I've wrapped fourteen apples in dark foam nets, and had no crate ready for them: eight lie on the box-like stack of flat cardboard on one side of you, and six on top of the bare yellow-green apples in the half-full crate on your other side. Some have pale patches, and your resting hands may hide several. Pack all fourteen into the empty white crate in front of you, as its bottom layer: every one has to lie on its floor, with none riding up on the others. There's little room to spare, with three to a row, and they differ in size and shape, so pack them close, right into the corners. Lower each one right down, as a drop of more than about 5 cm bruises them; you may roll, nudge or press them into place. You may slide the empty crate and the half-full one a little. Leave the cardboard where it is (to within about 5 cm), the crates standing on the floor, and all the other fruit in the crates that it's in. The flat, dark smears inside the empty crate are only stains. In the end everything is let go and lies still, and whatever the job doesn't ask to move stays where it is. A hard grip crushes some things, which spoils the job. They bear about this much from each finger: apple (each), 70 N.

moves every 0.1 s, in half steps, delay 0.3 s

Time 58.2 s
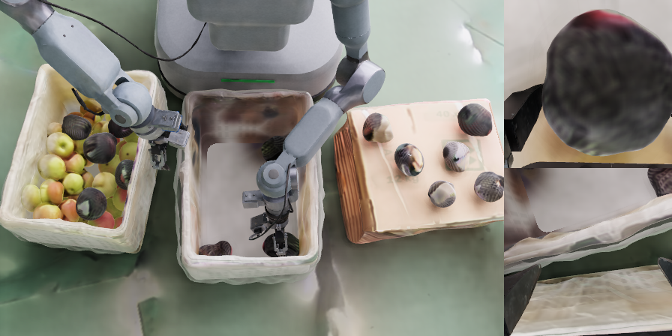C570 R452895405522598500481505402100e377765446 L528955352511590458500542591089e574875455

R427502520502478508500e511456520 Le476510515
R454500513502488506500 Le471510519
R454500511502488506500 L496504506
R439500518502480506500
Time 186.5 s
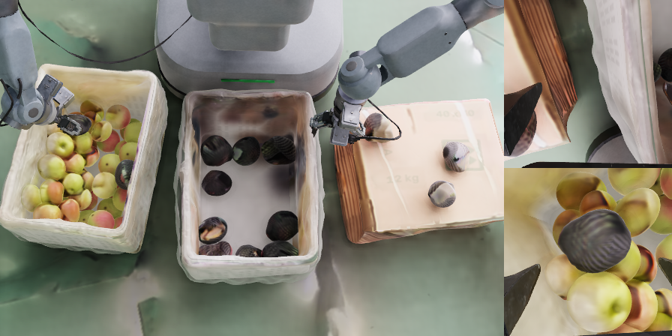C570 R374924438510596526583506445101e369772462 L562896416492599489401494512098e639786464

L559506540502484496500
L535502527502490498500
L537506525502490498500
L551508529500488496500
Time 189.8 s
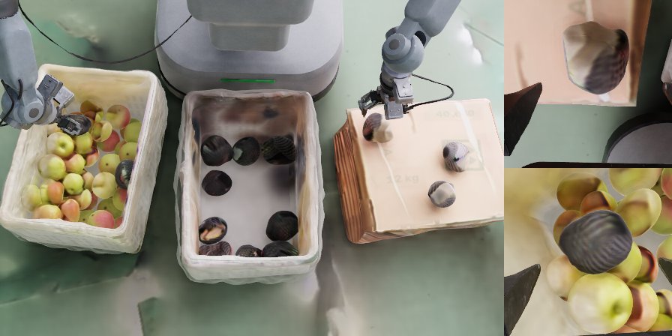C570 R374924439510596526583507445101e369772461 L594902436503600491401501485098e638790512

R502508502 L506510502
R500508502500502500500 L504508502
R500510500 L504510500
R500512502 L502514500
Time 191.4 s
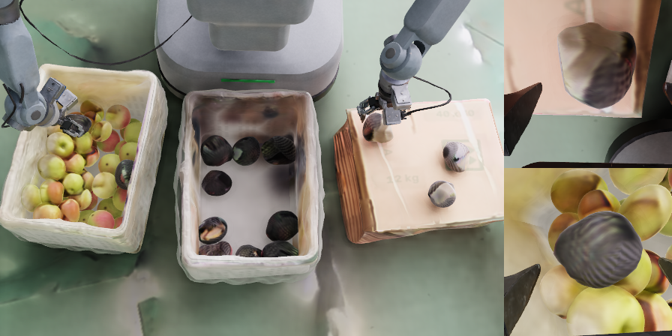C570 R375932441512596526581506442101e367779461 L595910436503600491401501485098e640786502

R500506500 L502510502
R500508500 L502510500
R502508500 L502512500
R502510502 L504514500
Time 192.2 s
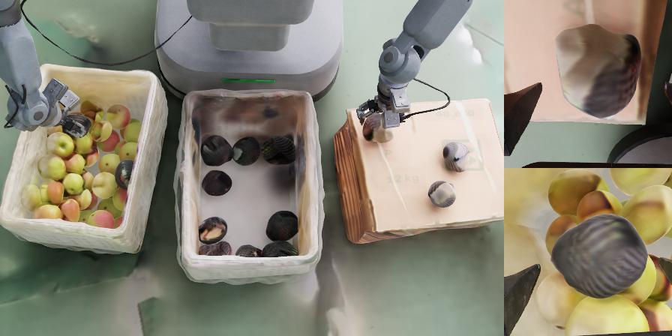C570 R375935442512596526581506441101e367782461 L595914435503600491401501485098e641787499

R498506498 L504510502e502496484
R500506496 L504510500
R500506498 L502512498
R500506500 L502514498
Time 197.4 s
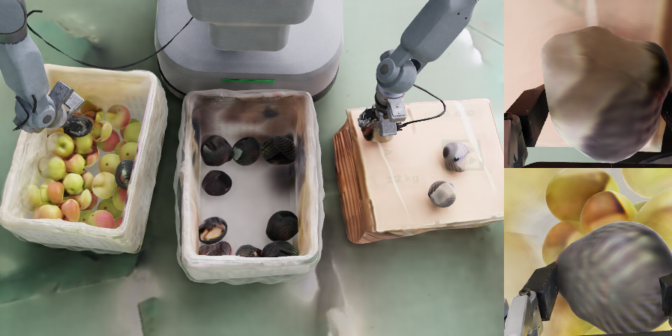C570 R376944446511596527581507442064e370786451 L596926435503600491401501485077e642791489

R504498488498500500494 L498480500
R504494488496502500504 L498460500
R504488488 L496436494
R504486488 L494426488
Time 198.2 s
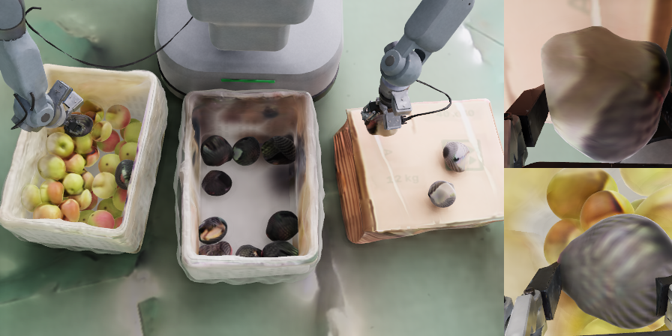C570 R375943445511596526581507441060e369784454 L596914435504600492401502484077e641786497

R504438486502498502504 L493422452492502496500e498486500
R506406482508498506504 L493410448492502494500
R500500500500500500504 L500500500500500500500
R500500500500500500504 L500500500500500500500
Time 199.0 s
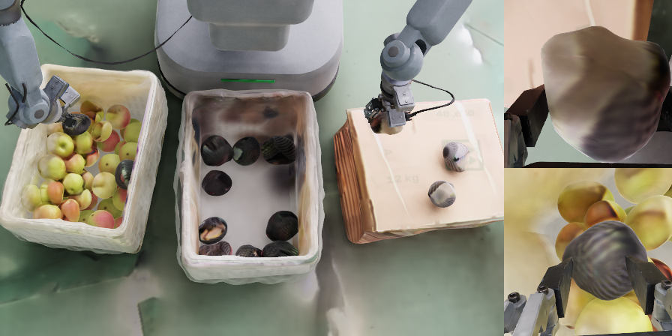C570 R375930443510595529580510441046e368777459 L596896428508599490402506483077e640784500

R502500500500500500504 L496496498
R502500502500500500504e498502506 L496496498
R502500502500500500504e496504510
R504500498500500500504
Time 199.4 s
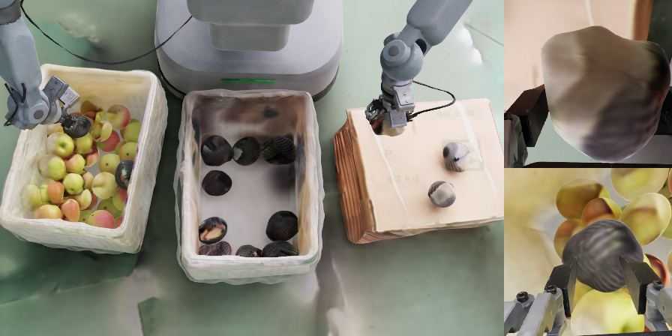C570 R375929442510595529580509441039e369776459 L596895427509599489402507483077e640784500

R500498496500500500504
R500500498500500500504
R498500500500500500504
R498500500500500500504
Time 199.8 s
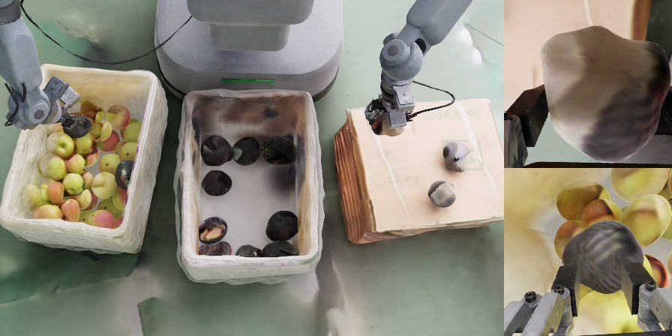C570 R376929442510595529580510441031e368776459 L596894426509599489402507483077e640784500

R498500500500500500504
R500500500500500500504
R500500500500500500504
R500500500500500500504
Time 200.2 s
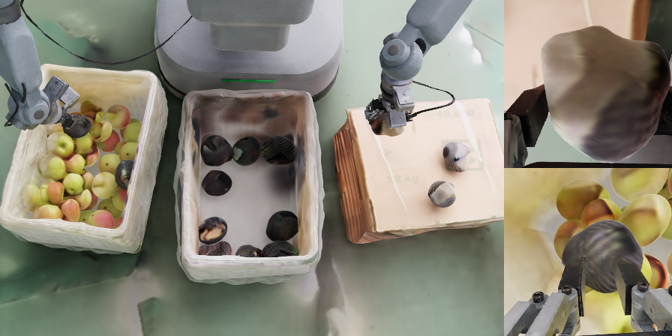C570 R376929442510595529580510441024e369776459 L595894426509599489402507483077e640784500

R500500500500500500504
R500500500500500500504
R500500500500500500504
R500500500500500500504
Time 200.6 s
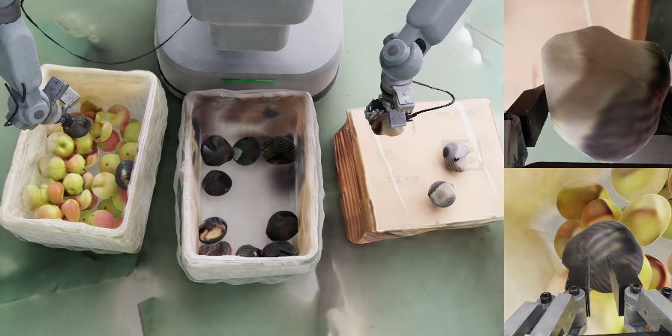C570 R376929442510595529580510441016e368776459 L595894426509599489402507483077e640784500

R500500500500500500504
R500500500500500500504
R500500500500500500504
R500500500500500500504
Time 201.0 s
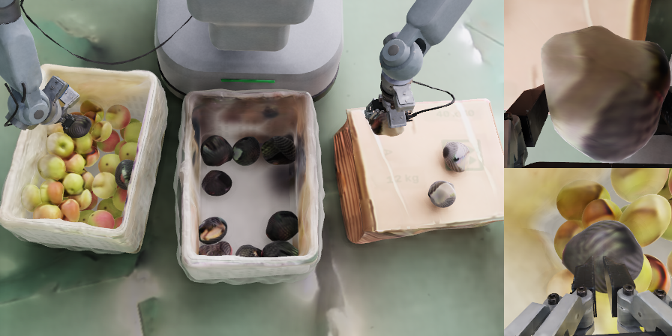C570 R376929442510595529580510441009e368776459 L595894426509599489402507483077e640784500

R500500500500500500504
R500500500500500500504
R500500500500500500504
hold
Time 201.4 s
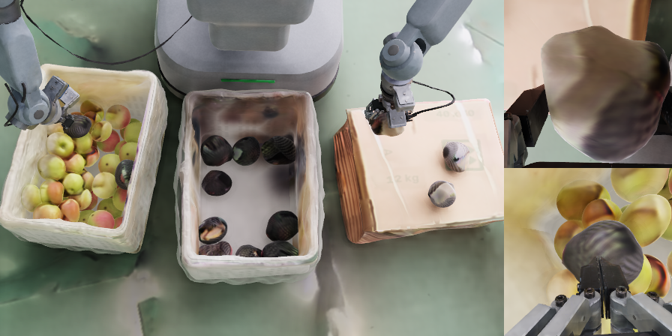C570 R376929442510595529580510441001e368776459 L595894426509599489402507483077e640784500

R500498500500500500514 L490496492498498502490
R500498500500500500513 L480492483496496504490
R500498500500500500536 L463484469492494504490
R498496500500500500528 L451480459492494504490
R500496500500500500518e494504518 L459484467494496504490
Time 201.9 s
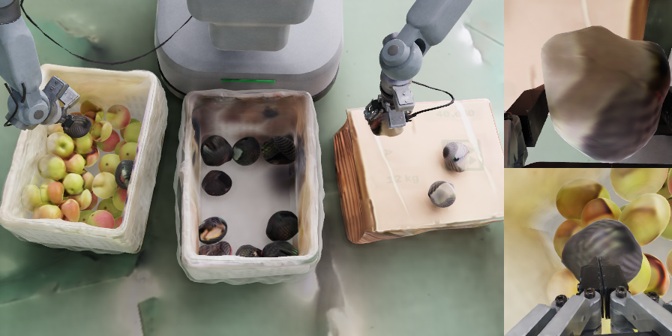C570 R375929442510595529580509441006e368776460 L594894426508599488402506482077e641785499

R498498498498500498530e493506522 L463482465492494506490
R502498492496500498527 L455478461490492506490
R496496490498500500519 L443476454490492506490
R498498494498500500505 L461484469494496504490
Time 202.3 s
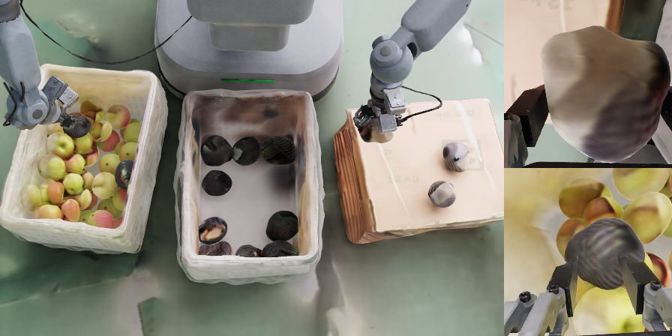C570 R375928442510595529580510441041e368776461 L586891419506599484402502478077e642790492

R496498494498500498526 L461486469494496506490
R496498492498500498526 L453486463494492508490
R494500494498500500519 L441484454492492508490
R498500494498500500505e496504510 L465488467494494504490
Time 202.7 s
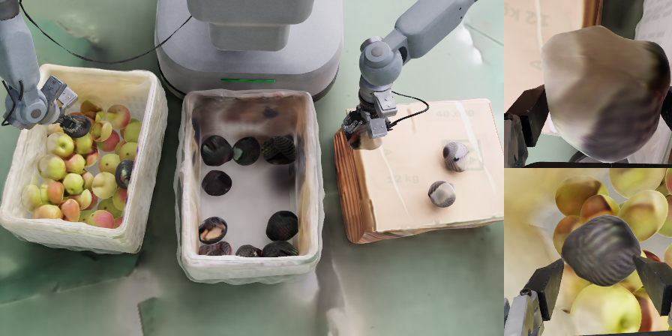C570 R375928441510596527581508441067e367776462 L577887412503598479404497473077e642795484

R498500494498500500514e496504512 L463492471498494506490
R498498494498500498513 L453496465498492508490
R498498492498500498510 L437494456496492510490
R498500496 L461496471498494506490e487534458
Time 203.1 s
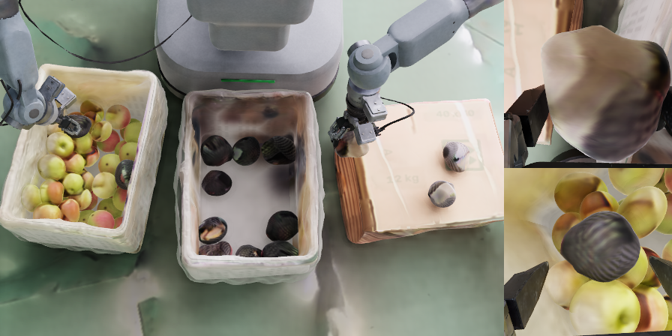C570 R374928440511596526581507441092e367777464 L567884405499597476406491468077e641801472

L461498471498496506490e485536460
L451502467500492508490
L437502460500492510490
L461502473500494508490
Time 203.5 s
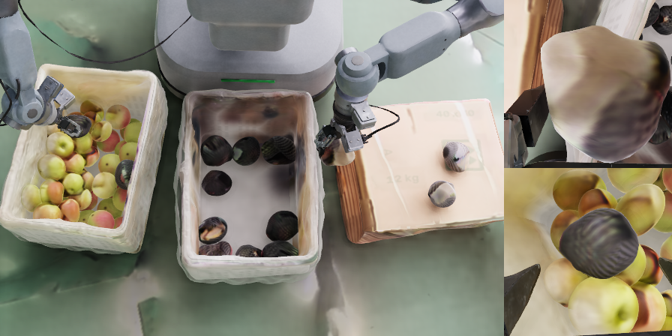C570 R374928439512596526581506441101e367777465 L557883399495596474407486466077e639806462

L461502473500494508490
L447502465500492508490
L435500460500494510490
L461500471498494506490e479504461
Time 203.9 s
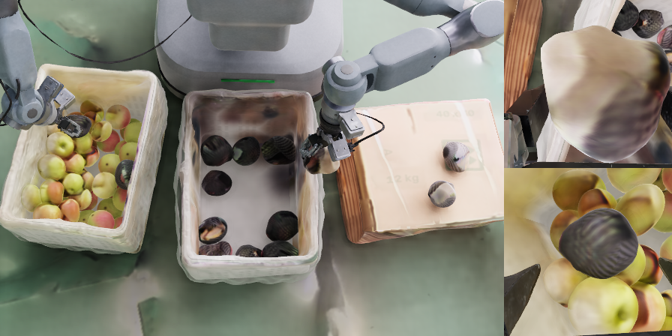C570 R374928439512596525581506441101e367777465 L547884393491596473410481462077e635813452

L461500469498494506490
L447502467500494508490
L435502460500492512490
L461504471500494508490
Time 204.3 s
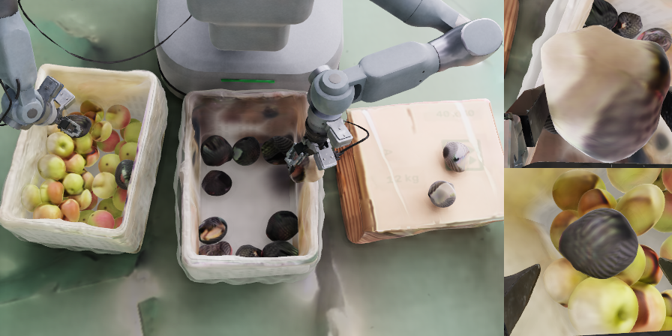C570 R374928439512596525581506441101e367777465 L537883388487595472413475458077e630816443

L461512471502492506490
L451520467504490506490
L449522469504492506490
L463540473506488504490
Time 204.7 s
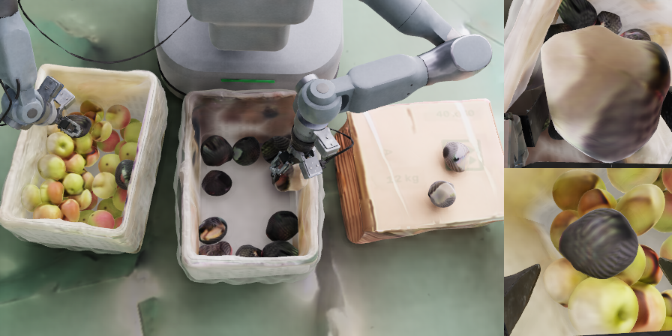C570 R374928439512596525581506441101e367777465 L526884382482594472416470455077e623820435

L467558477508486502490
L474558485508488500490
L484562490508488498490
L490570490510486498490
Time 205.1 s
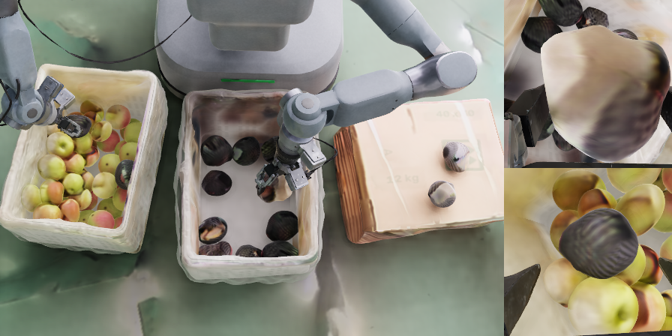C570 R374928439512596525581506441101e367777465 L516889376480594474420469448077e616825428

L490580494512486496490
L496554494508490496490
L496554494506490496490
L494566492508488496490
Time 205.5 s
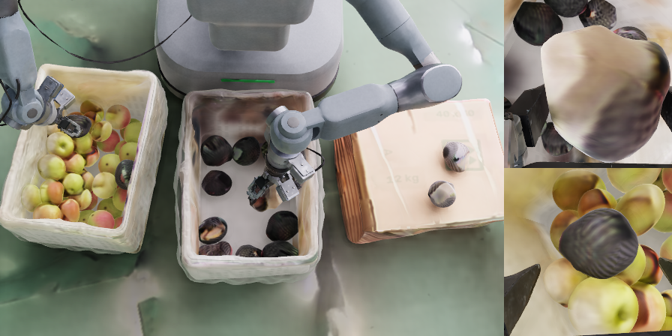C570 R374928439512596525581506441101e367777465 L512902375483596478425473440077e609830425

L492580498510486496490
L496556496508490496490
L498556496508490496490
L494566494508488496490
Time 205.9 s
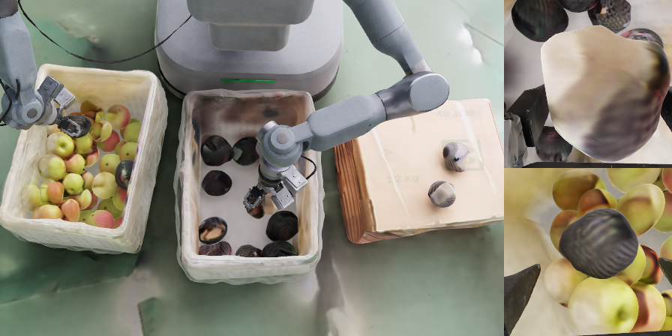C570 R374928439512596525581506441101e367777465 L510915374487598483430479432077e603836423

L492580498510486494490
L496556498506490494490
L498556494506490494490
L496566492508486494490
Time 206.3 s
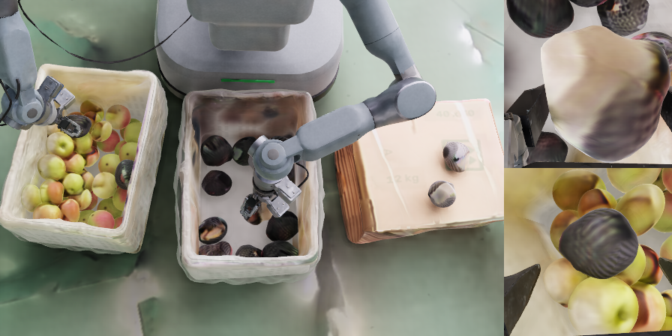C570 R374928439512596525581506441101e367777465 L508925373489599487434484427077e597840422

L494576496510486494490e452542507
L498556498506490496490e466534511
L500546498506490496490
L500542494504490496490
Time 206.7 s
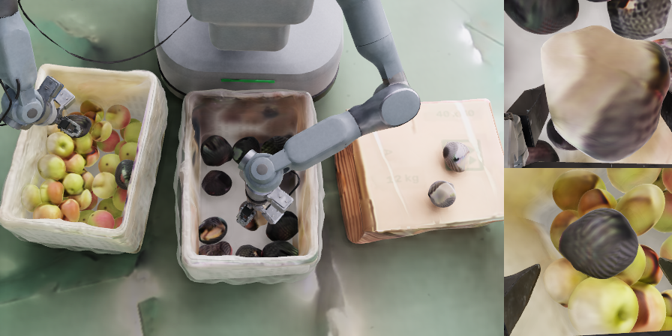C570 R374928439512596525581506441101e367777465 L506937372494599492439490422077e590845421

L498540494504492496490
L502534498504494496490
L500526498
L500522500502496498490
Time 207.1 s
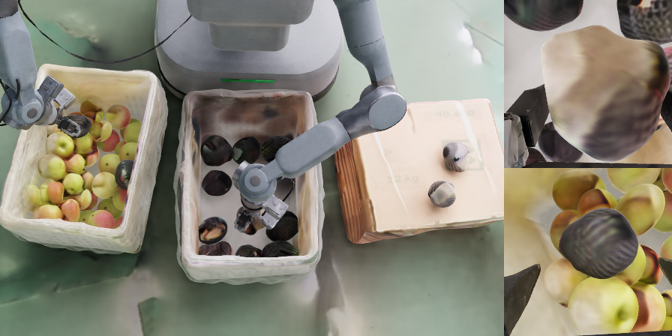C570 R374928439512596525581506441101e367777465 L505945372496600496443494418077e583850421

L500518500
L500516500
L502516500502496498490
L502518500
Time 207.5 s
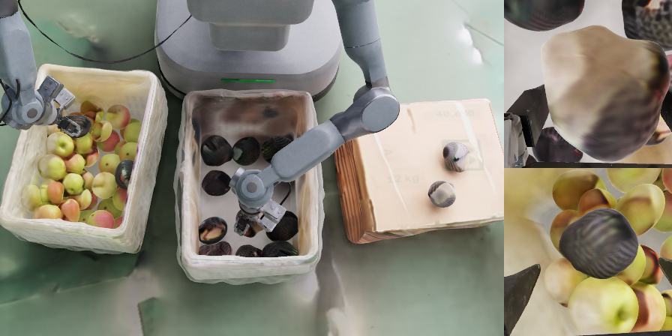C570 R374928439512596525581506441101e367777465 L505950371498600497446496416077e580851421

L500516500
L502514502
L502508502
L502506502
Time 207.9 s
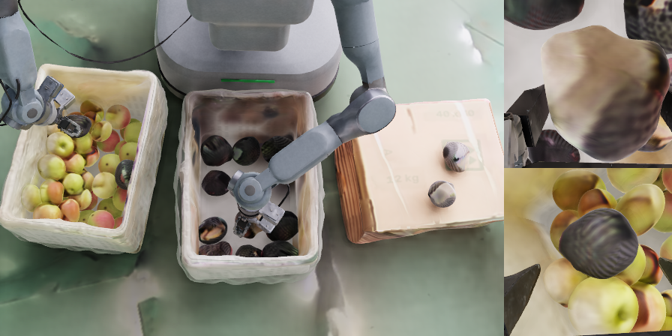C570 R374928439512596525581506441101e367777465 L504952371498600498447498415077e578852421

hold
hold
hold
hold
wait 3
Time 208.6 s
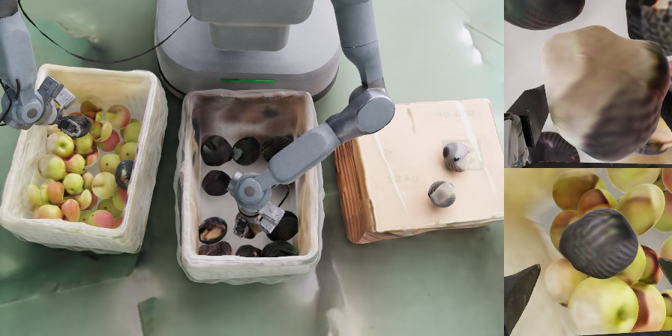C570 R374928439512596525581506441101e367777465 L504953371498600498447498415077e577852421

hold
R500502500 L500502500
R502506500 L500506500
R504510500 L502508500
R502512500500498500500 L502508500
R502512500 L502508498500498500490
R502510500 L502506500
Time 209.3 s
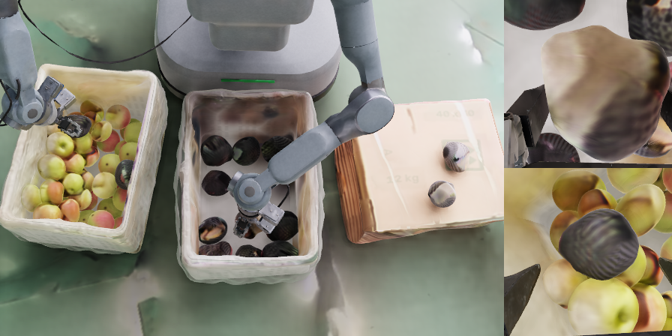C570 R374928439512596526581506441101e367778464 L504954372498600498447498415077e577853422

R502510500 L502506500
R502510500498498500500 L502506498
R502512500 L502508498
R504508500 L502506500
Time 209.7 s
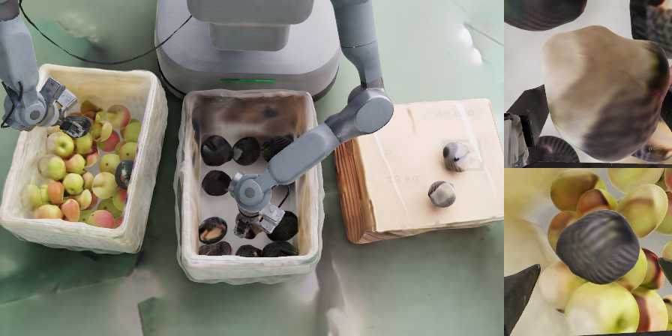C570 R375930440512596526581506442101e367779464 L504956372499600498448498415077e577853422

R502508500 L502506500
R500510500 L502508498502500498490e492510506
R500512500 L502510500e490510508
R502512500 L500510502
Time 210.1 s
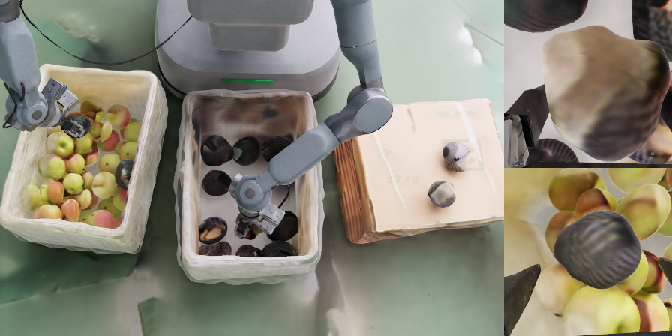C570 R375932440512596525582505443101e366780463 L505957372498600498448498415077e576854422

R500510500 L504510500
R500510500 L504508498
R500510500 L502508498
R500510500 L500510498
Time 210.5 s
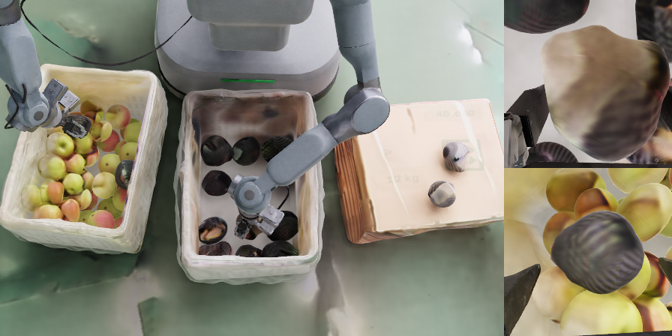C570 R375935441512596525582505443101e366782462 L505959372499600499448499415077e575855423

R500510500 L500510498
R500510500 L502510500
R500510500 L504510500
R500508498e507500476 L502508500500498500490
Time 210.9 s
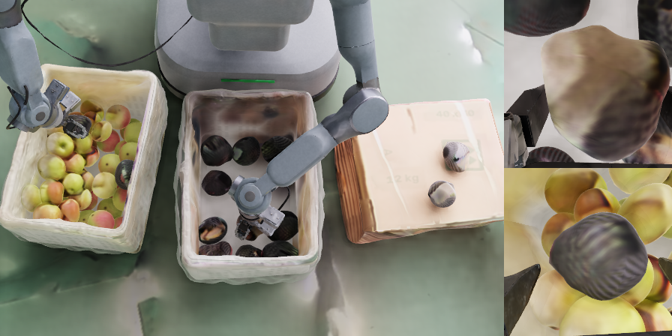C570 R376937441512596525582505443101e367783461 L505961372499600499448499415077e574856424

R500508498e507500476 L500508498
R500508502 L500510498
R500508504 L502508498
R500506498 L502508500
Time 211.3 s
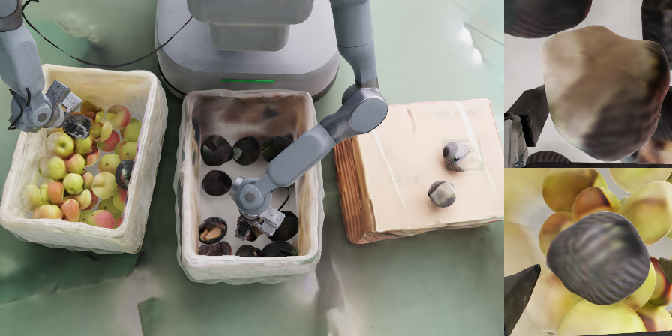C570 R376938441512596525582505443101e367783459 L506963372499600499448499415077e574856424

R500508496 L500510498
R502506498 L500508500
R502506498 L502508500
R502506498 L500510498
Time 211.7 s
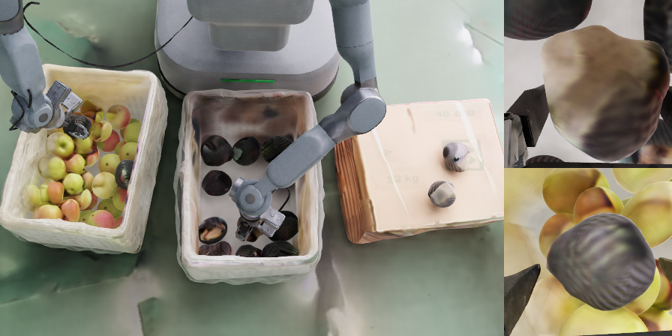C570 R376940442512596525582505443101e368784457 L506964372499600499448499414077e573857424

R502506498e507500480 L500508498
R502506498e507500480 L502508500
R500508502 L502510500
R498506504 L502508500
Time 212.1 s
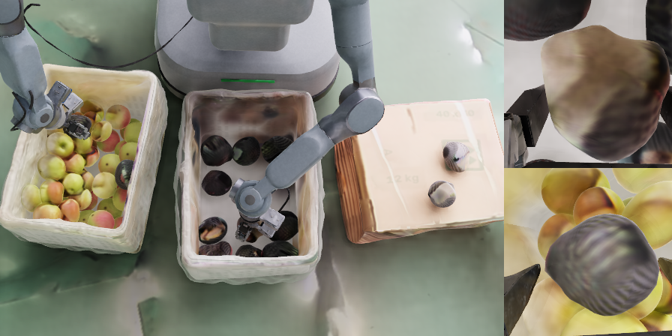C570 R376941442512596525582505443101e368785456 L505966372499600499448499414077e572857425

R500506500 L500508500
R502508496 L500510500
R502506498 L500508500
R502506498 L502508498
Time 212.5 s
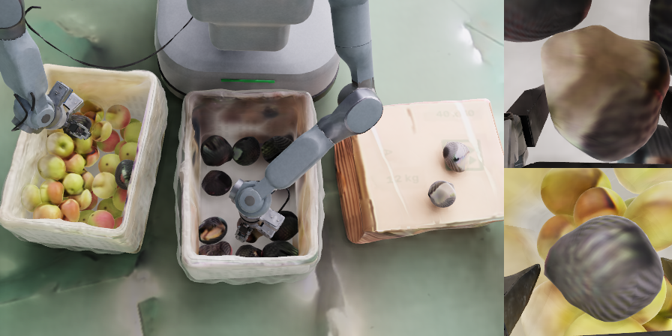C570 R376942443512596525582505443101e369785454 L506968372499600499449499414077e571858425

R502508498 L502508494
R502510500 L502506494
R502510500e509504478 L502504494
R502508498e509502478 L502504492
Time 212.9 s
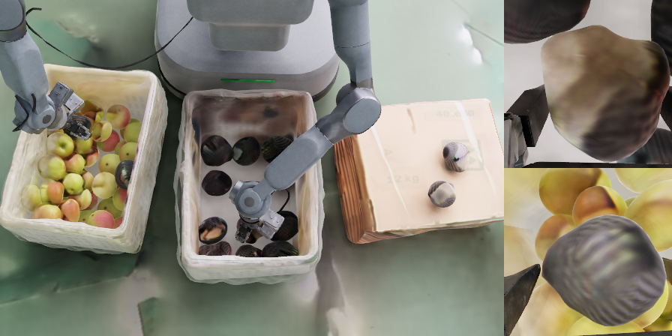C570 R376944443512596525582505443101e369786453 L505969372499600499448499414077e570858425

R500506500 L502504492
R498504502 L500504492e492506506
L500504494
L500508500
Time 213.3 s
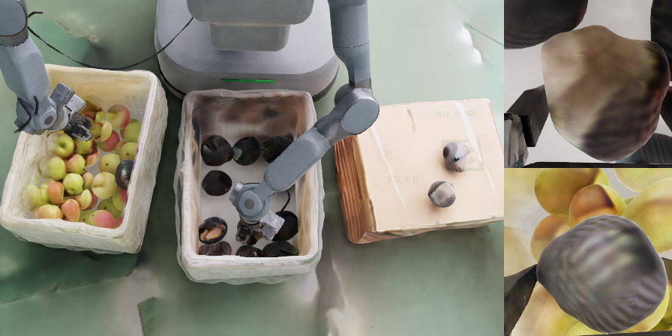C570 R377945443512596525582505443101e370786450 L506971371499600499448499414077e569858425

L502510502
L500510500
L500510498
L500510498
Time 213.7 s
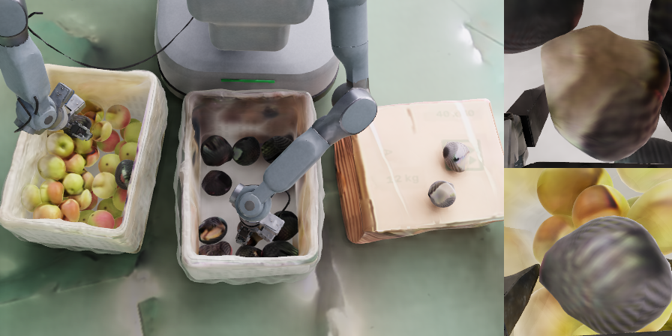C570 R376946444512596525582505443101e370786450 L506972370499600499448499414077e568859426

L500500500
L500500500
hold
hold
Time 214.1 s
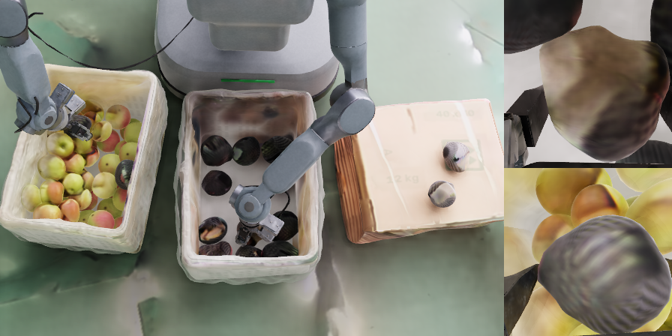C570 R376946443512596525582505443101e370786450 L506973370499600500448500414077e567859426

hold
R504500498500500500496 L500502500500500500514
R506500496 L500502500500500500510
R508500496500500500494 L502500500500500500507
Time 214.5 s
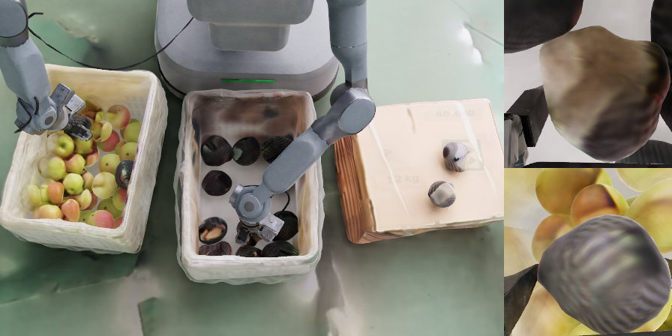C570 R376946443512596525582505443101e370786449 L506973370499600500449499414077e567859426

R508500498500500500495
R506500500500500500488
R504500500500500500488
R506500500500500498488
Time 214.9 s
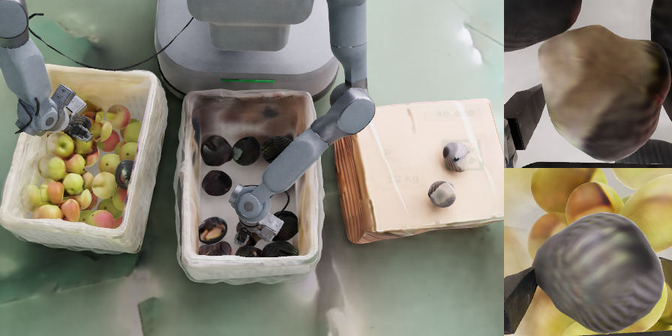C570 R377946442511596525582505443096e371786449 L505973370499600500448499414086e567859426

R506500500500500498488
R506500500500500498488
R506500500500500500494
R506500500500500500494
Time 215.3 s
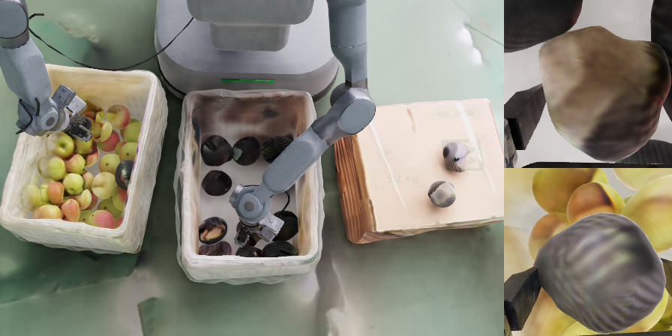C570 R377946442511596525582506443091e371786449 L505973370499600500448499414086e567859426

R506502500500500498494
R506502498500500498504
R506500498
R506500498
